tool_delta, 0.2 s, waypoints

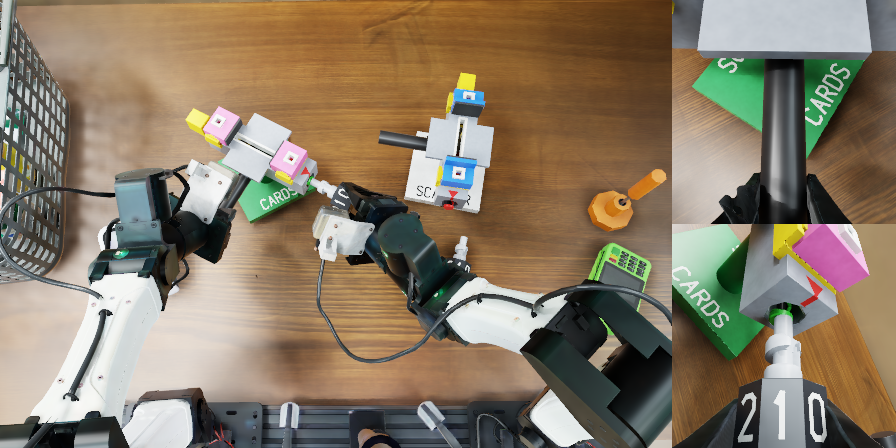R 6 806 296, -52 40 75, 34 -71 62, 40. L -181 811 280, 32 76 57, 87 0 -49, 20. Camera 906, -1 95 30, 100 1 0

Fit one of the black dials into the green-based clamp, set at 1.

R506502509500500500485 L500500500500500500494
